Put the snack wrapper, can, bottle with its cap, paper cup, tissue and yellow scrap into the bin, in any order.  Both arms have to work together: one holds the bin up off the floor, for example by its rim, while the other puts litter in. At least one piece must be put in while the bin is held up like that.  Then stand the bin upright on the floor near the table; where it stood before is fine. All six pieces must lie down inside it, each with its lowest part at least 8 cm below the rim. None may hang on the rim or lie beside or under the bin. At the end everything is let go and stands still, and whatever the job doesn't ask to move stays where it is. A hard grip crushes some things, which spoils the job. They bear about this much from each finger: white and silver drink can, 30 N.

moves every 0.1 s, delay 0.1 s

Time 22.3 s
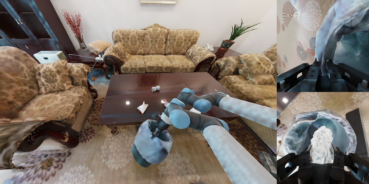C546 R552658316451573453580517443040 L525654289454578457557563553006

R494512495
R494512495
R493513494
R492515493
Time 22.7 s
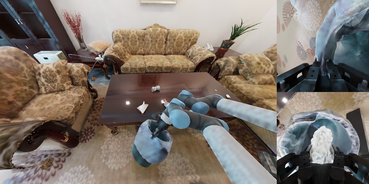C546 R550662314451573453580517443040 L525654289454578457557563553006

R493512494
R494512495
R493513494
R492516493
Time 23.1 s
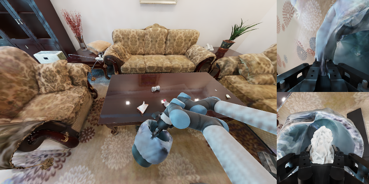C546 R548666311451573453580517443040 L525654289454578457557563553006

R493513494
R493512495
R493513494
R492515493
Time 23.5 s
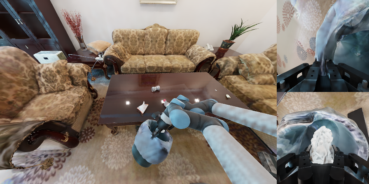C546 R546670309451573453580517443040 L525654289454578457557563553006

R494513494
R494512494
R493513493
R491515492
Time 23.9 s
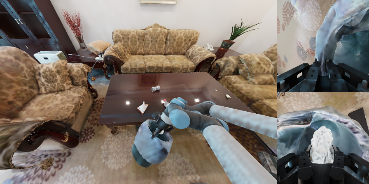C546 R543674307451573453580517443040 L525654289454578457557563553006

R493512494
R494512495
R494513494
R492515493
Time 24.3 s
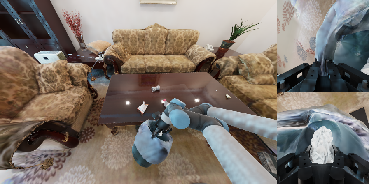C546 R541678305451573453580517443040 L525654289454578457557563553006

R493512494
R493512494
R493513493
R492515492
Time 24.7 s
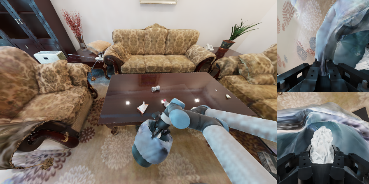C546 R539681303451573453580517443040 L525654289454578457557563553006

R494512494
R494513494
R493513494
R492515493
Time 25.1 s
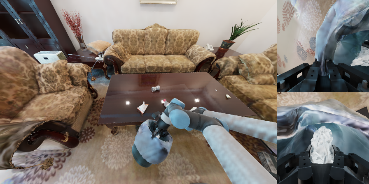C546 R536686301451573453580517443040 L525654289454578457557563553006

R495510495499500500525
R498505497499500500525
R500502500499500500525
R500501501500500500517
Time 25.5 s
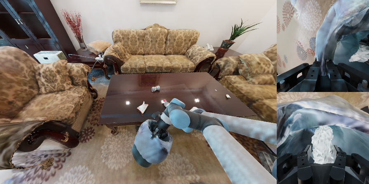C546 R535688299451573452580517443061 L525654289454578457557563553006

R504493505
R509485509
R517471517500500501495
R522463522500500501495
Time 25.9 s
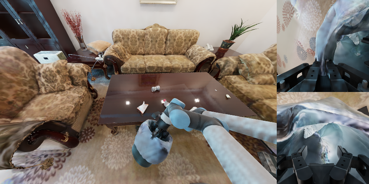C546 R538683302451573452581517443064 L525654289454578457557563553006

R526457526500500501492
R526457526
R521465522
R516472518
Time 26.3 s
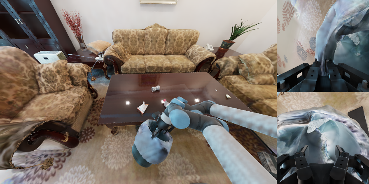C546 R546670309451572452581517443056 L525654289454578457557563553006

R509486510
R505493506
R501499503
R501499503
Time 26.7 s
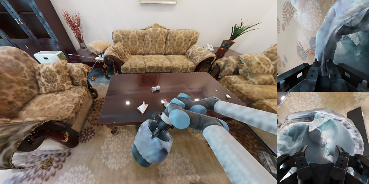C546 R549665312451572452581517443056 L525654289454578457557563553006

R501499503
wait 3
R501500503500501499500
R504501509500503498500
R509503520500506497500
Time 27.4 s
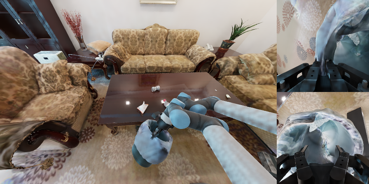C546 R549665313451573453580517442056 L525654289454578457557563553006

R514505531500510495500
R520507542499513493500
R526508551499517492500
R533509560499520491500
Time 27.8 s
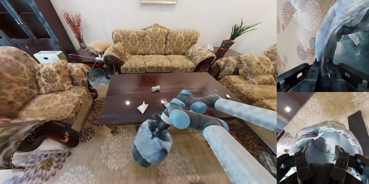C546 R556666327450577460572511431056 L525654289454578457557563553006

R541510567499523490500
R549511573498525489500
R557512577497528489500
R565513580497531489500
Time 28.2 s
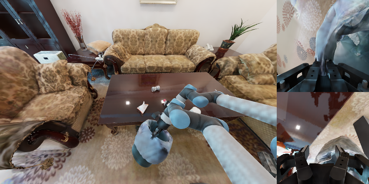C546 R573669353450583474548502412056 L525654289454578457557563553006

R574513582498534490500
R583513582498536490500
R592513580498538490500
R600513578497540491500
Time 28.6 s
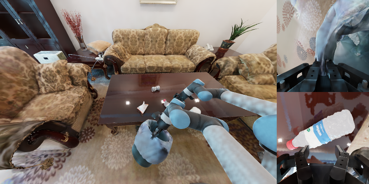C546 R601673382454589494505496400056 L525654289454578457557563553006

R609512574498541492500
R615511568498542493500
R621511561499543493500
R625511554500544495500
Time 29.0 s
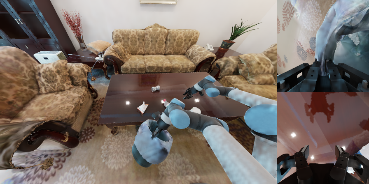C546 R637676405464592512460496408056 L525654289454578457557563553006

R629510546501544496500
R631509537501543497500
R631508528502543498500
R628508520503542498500
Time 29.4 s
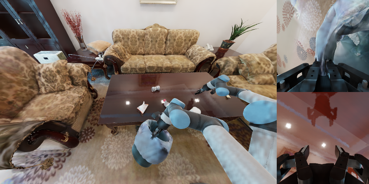C546 R690678423482594530414501449056 L525654289454578457557563553006

R625507512504540499500
R621506505504538499500
R615505498505536500500
R607505493506534500500
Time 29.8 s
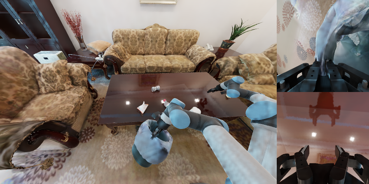C546 R735679426502592540400504496056 L525654289454578457557563553006

R597504489506531501500
R587504487506528501500
R575504485505524501500
R563504485504520501500
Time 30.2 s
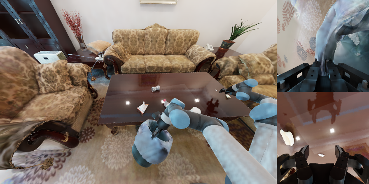C546 R768679421517588544405502532056 L525654289454578457557563553006

R550504487504516501500
R537504490503512500500
R522504494502507500500
R509504497500503500500
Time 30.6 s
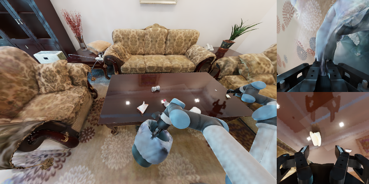C546 R782679417524587544412500547056 L525654289454578457557563553006

R502504499
R499505500
R499505500
R499505500
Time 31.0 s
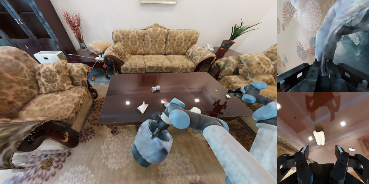C546 R783679417524587544412500547056 L525654289454578457557563553006

R499503500
R499502500
hold
hold
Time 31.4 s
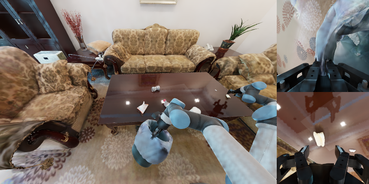C546 R783680417524587544412500547056 L525654289454578457557563553006

hold
R501504502500497500500
R503507503500494500500
R505509504500491500500
R507509503500491501500
R507511503500493501500
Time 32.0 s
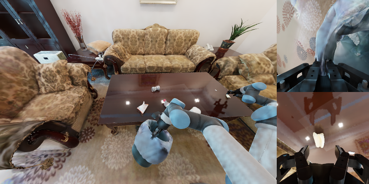C546 R784682418520587545409500541056 L525654289454578457557563553006

R506513503500494500500
R505513503500496500500
R504513503
R504513503
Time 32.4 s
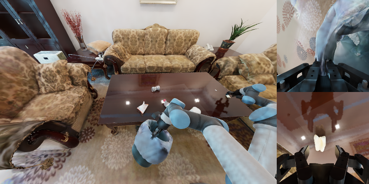C546 R786687420516587546406499534056 L525654289454578457557563553006

R503514502
R503509502
R502503501501499499460
R502499501501499499460
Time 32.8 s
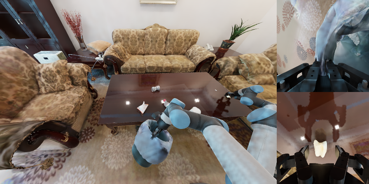C546 R786691420516587546406499534055 L525654289454578457557563553006

R501499500501500499460
R502497500500500500462
R501498500500500500478
R501497500500500500482
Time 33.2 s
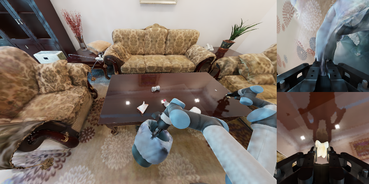C546 R786691421516587547406499533017 L525654289454578457557563553006

R500500499500500500482
R500499500500500500482
R500498500
R501498500
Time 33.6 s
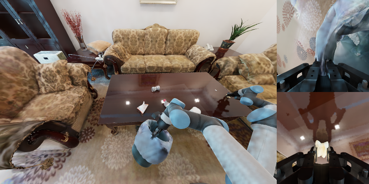C546 R786691420516587547406499533018 L525654289454578457557563553006

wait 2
R499487498
R499476496
R498468494
R498470494
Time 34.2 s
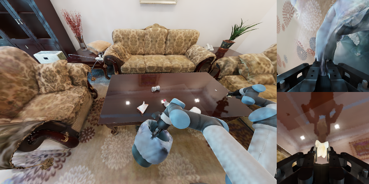C546 R786685419516587547406500533018 L525654289454578457557563553006

R499481496
R500492498
hold
hold
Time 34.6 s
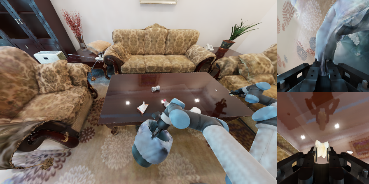C546 R785680418516587547406499533018 L525654289454578457557563553006

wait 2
R495500501500499500490
R481499505499495500490
R460499511498489500490
R437498518496483500490
R415497521495477500490
R395496521495472500490
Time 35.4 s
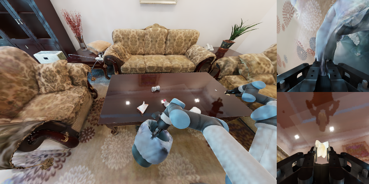C546 R771680422509588546402500519018 L525654289454578457557563553006

R377496518495468500490
R362495512495464500490
R349494504495460500490
R340493493495457501490
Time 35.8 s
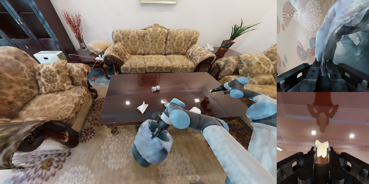C546 R720678428489592539404500472018 L525654289454578457557563553006

R394495492497472501490
R391494483498471501490
R376493471498466502490
R390494474498470502490
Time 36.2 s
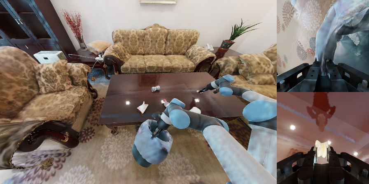C546 R683677423476592529419497441018 L525654289454578457557563553006

R392493465499469502490
R380492451499465503490
R394493456499469503490
R399492449500470504490
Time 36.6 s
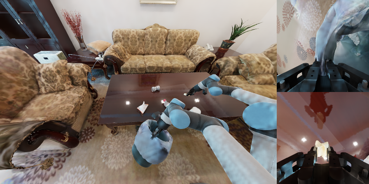C546 R634674406462592512457493410018 L525654289454578457557563553006

R394492435500467505490
R406493441500470505490
R415493437500472505490
R412492424500469506490
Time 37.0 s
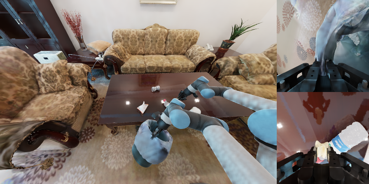C546 R605672388455589498488492401018 L525654289454578457557563553006

R424493432500473505490
R433492432500474506490
R434493423500473507490
R418491396500465510490
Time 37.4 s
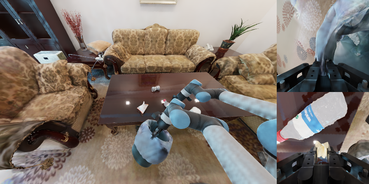C546 R580669364452586483520492402018 L525654289454578457557563553006

R433491402500469510490
R446492411500473509490
R458493422500477507490
R468495436500481506490
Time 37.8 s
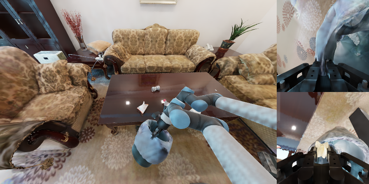C546 R555666326453580463559498419018 L525654289454578457557563553006

R478496452499486505490
R486497470499492503490
R494499486499497501490
R497500495
